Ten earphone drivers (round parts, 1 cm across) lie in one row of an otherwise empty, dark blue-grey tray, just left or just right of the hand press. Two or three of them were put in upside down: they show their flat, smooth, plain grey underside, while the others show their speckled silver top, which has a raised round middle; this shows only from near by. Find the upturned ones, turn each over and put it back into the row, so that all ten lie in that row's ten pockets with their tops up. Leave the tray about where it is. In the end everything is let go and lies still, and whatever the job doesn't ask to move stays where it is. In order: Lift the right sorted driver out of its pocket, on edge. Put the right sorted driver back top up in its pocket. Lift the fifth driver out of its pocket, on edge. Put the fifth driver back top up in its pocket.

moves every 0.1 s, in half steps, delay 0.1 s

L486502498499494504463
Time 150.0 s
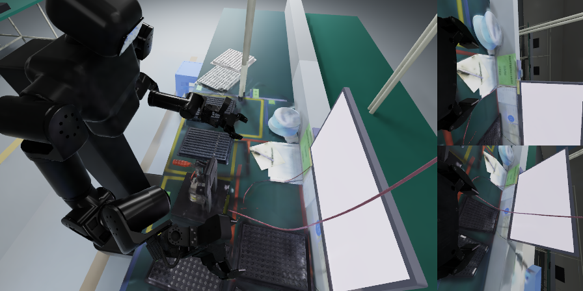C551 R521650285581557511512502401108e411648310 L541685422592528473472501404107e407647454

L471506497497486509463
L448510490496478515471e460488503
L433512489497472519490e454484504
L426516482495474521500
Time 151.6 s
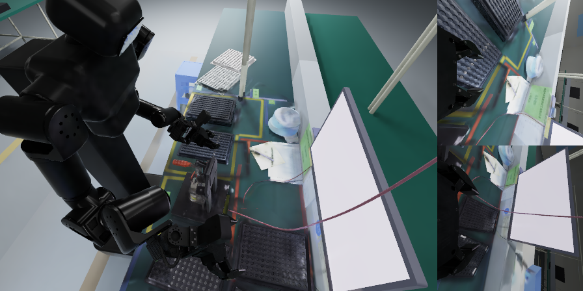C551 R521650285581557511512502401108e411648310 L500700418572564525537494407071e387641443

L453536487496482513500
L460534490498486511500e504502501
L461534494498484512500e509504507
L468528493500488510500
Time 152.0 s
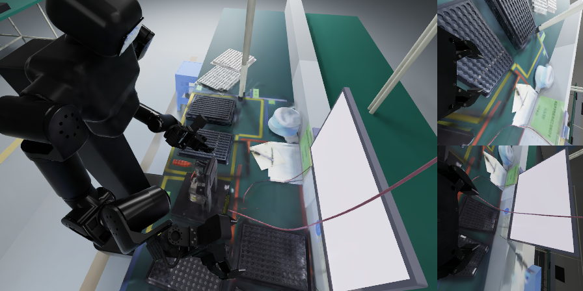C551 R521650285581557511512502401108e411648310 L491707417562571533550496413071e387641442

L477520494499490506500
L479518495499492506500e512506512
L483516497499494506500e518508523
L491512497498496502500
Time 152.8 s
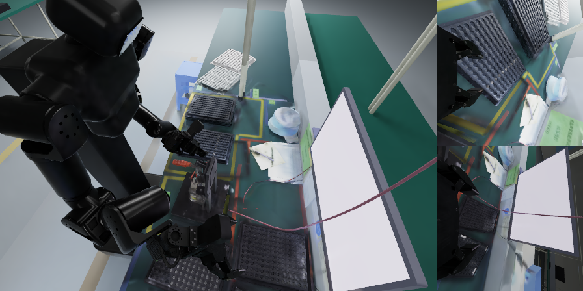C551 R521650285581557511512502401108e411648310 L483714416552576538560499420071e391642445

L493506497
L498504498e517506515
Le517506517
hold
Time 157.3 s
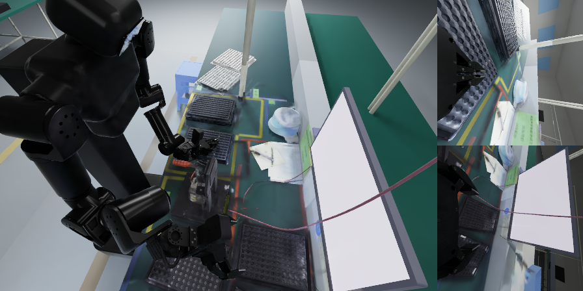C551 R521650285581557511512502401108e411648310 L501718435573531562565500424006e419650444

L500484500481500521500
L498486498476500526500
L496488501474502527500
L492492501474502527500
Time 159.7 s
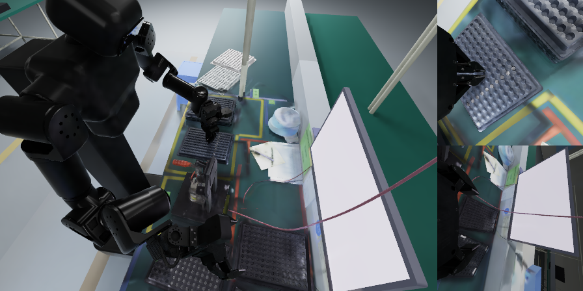C551 R521650285581557511512502401108e411648310 L490721435493600495564500424006e424638480

hold
L500490500505500493513
L498482500512500486513
L498484498519500479509
L497490494522500474500
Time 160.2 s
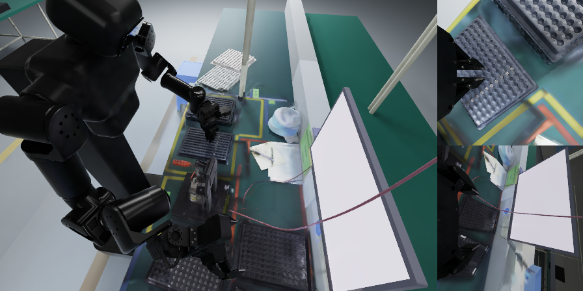C551 R521650285581557511512502401108e411648310 L491718436501600501565500424017e422638480

L496494488522500472500e472502492
L500496488522500472500e476504490
L505496491524502472500
L506498489522502472500
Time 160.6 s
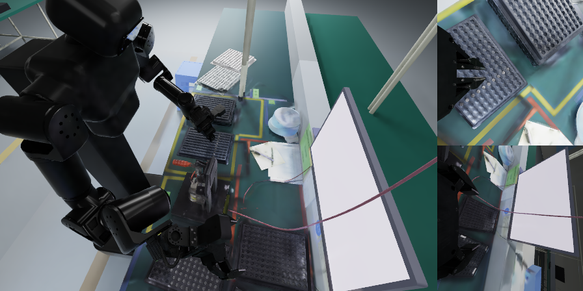C551 R521650285581557511512502401108e411648310 L493717437522595520565500424018e416639478

L508498489522500474500
L509502492524500474500
L511502494524500472500
L513502494522500472500e475518449
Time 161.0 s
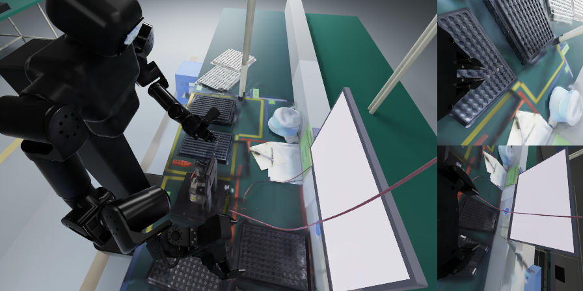C551 R521650285581557511512502401108e411648310 L496716436544581538565500424018e412643470

L513502494522500474500e476520443
L508504497524498474500
L508504497524498472500
L509506492524500474500
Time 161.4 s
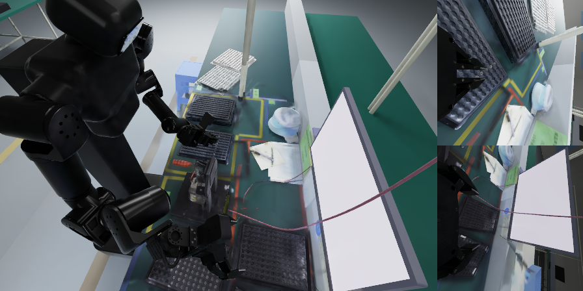C551 R521650285581557511512502401108e411648310 L500715436558565549565500424018e410646461

L507506495524500474500
L507508495524500472500
L501514496520500476500
L497518496517500483500
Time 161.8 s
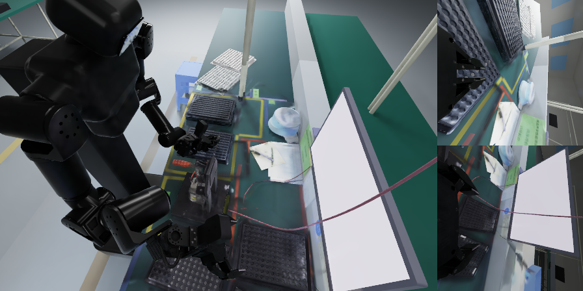C551 R521650285581557511512502401108e411648310 L501715435569542558565499424018e412649450

L498516498515498483500
L500512498510500488500
L502506500506500497500
Le512502502
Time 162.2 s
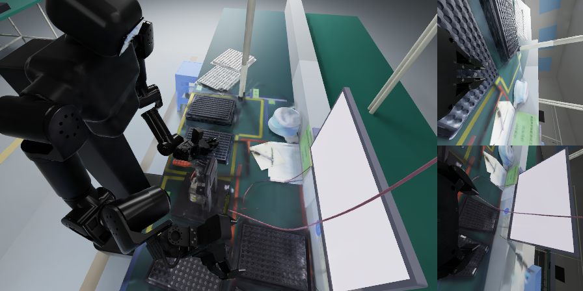C551 R521650285581557511512502401108e411648310 L501718434573530562565500424018e416650441

Le511500504
hold
hold
hold
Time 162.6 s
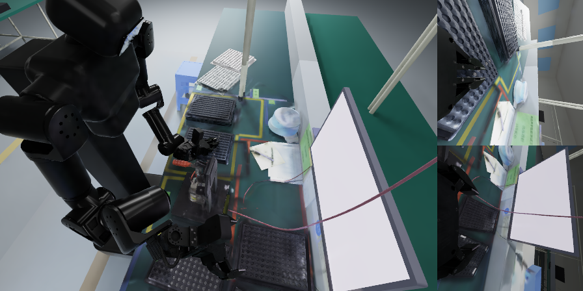C551 R521650285581557511512502401108e411648310 L501718434573529562565500424018e418650442

hold
hold
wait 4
L500502500
L500506498
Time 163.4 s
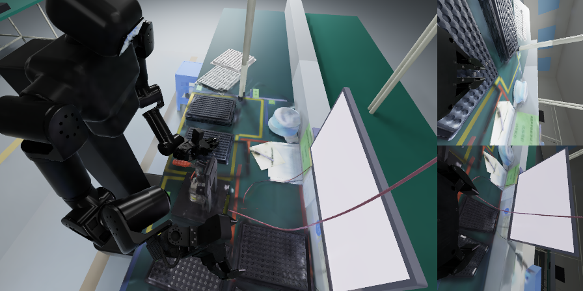C551 R521650285581557511512502401108e411648310 L501718434573529562565500424018e418650442

L499506496
L501504496
hold
L502502498
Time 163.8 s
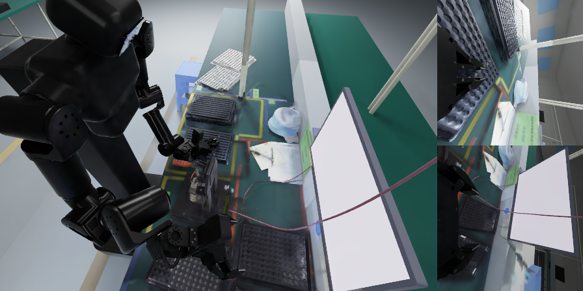C551 R521650285581557511512502401108e411648310 L501719434573529562565500424018e418650441

L500502498e512500502
L500504498e514500502
L504502497
hold
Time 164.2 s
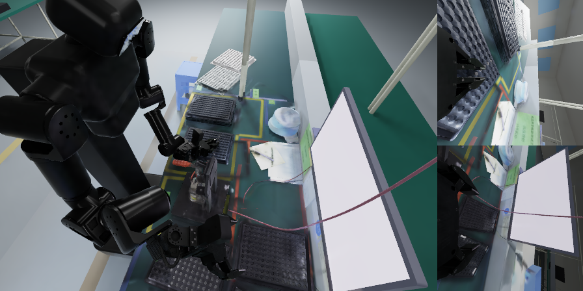C551 R521650285581557511512502401108e411648310 L501719434573529562565500424018e420650441

L498504500
L498504500
hold
hold
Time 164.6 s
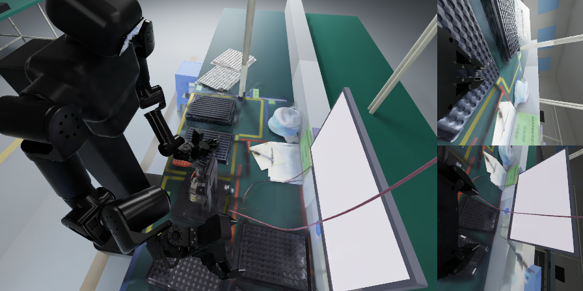C551 R521650285581557511512502401108e411648310 L501720434573529562565500424018e420650441

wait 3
L500502500
L502502502
hold
L500500500
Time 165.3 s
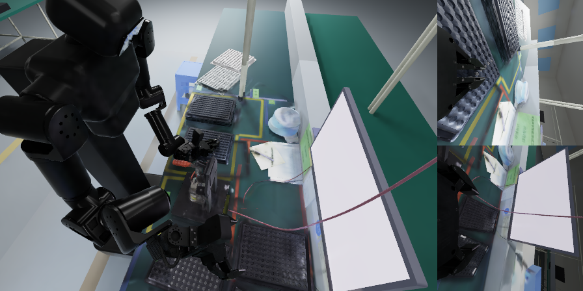C551 R521650285581557511512502401108e411648310 L501720434573529562565500424018e420650441

hold
hold
hold
L502500502
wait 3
L502500502500500500490
L502500502500500498490
L500500502500500498493
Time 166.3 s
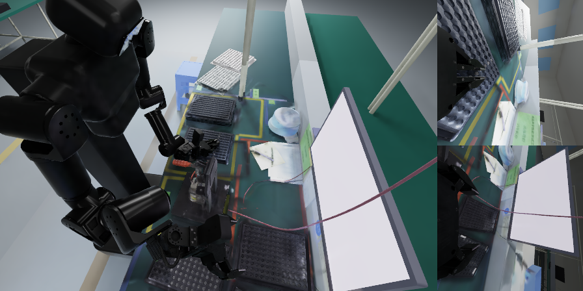C551 R521650285581557511512502401108e411648310 L502720434573529562565500424012e421650441

hold
hold
hold
L500494498
L500488498
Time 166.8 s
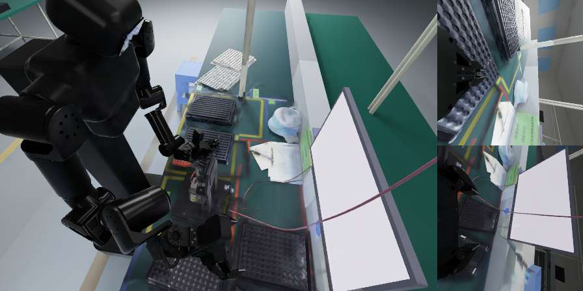C551 R521650285581557511512502401108e411648310 L502720434573529562565500424008e420650441

L500484502495500507500
L500482502488500514500
L498484502481500521500
L496488501476500526500
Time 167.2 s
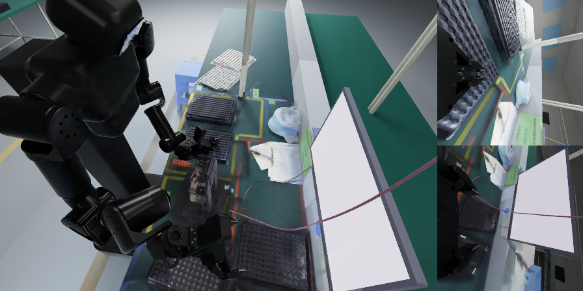C551 R521650285581557511512502401108e411648310 L502718435570538560565501424008e417649449

L494490503474500527500
L494490503474500527500
L490494504474500527500
L488494504476500526500e482484537
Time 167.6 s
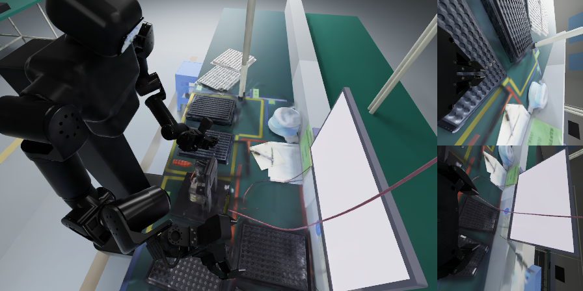C551 R521650285581557511512502401108e411648310 L500717435559563551565500424008e414647461

L487496504476500528500e481486532
L485496505474498529500
L485494509476500526500
L485496509476500526500
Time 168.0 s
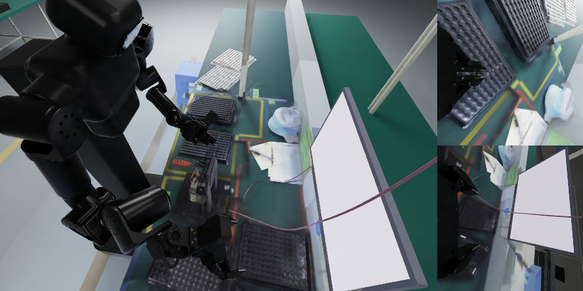C551 R521650285581557511512502401108e411648310 L497718435543582537565500424008e412644468

L485496509476500528500
L487496508478500528500e506490521
L489496508478500526500e507492517
L489500508476498526500
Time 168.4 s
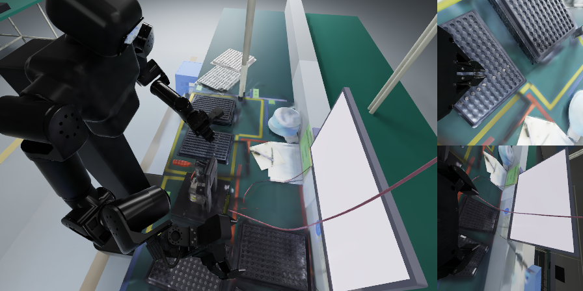C551 R521650285581557511512502401108e411648310 L492718435524595520564500423008e414641474

L494502511478498528500
L498504512478498528500
L504508512483500521500
L506512513486500516500
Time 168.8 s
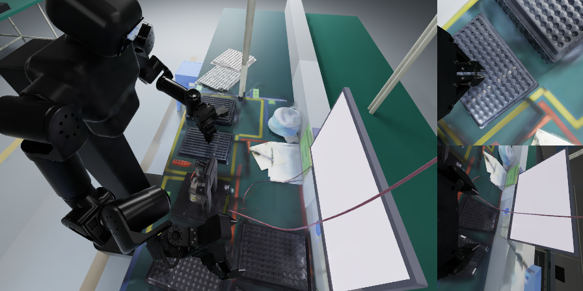C551 R521650285581557511512502401108e411648310 L490719435504600503565499424008e419640477

L503514508487500518500
L506512509492498513500e535490517
L507506507e523490516
L503502504
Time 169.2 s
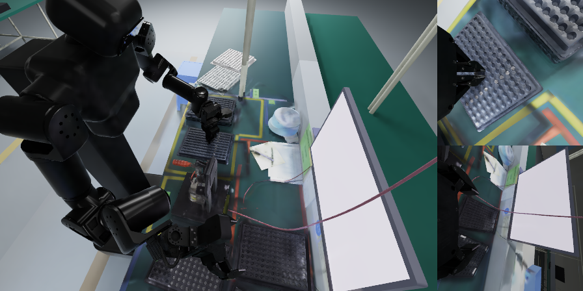C551 R521650285581557511512502401108e411648310 L490721436493600494565500424008e424639479

hold
hold
hold
L501504504
L500508502
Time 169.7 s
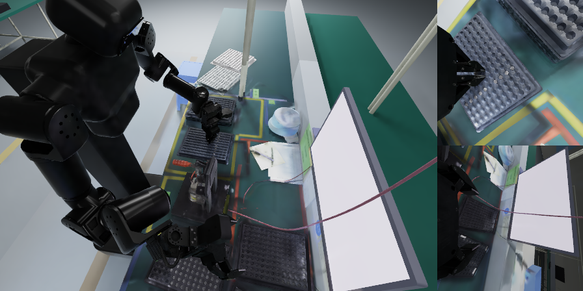C551 R521650285581557511512502401108e411648310 L491721436493600495565500424008e425638480

L498506502
Le503496508
L500500500500500498511
L500500500500502498511
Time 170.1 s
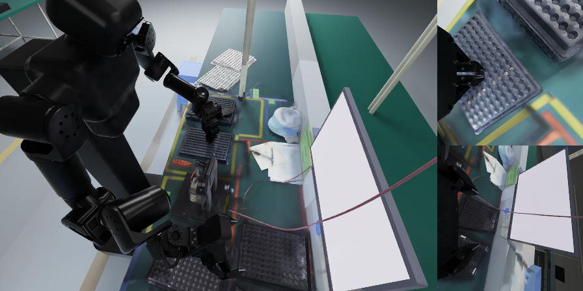C551 R521650285581557511512502401108e411648310 L491722436493600494565500424010e426638481

L500500500500502500508
hold
hold
hold
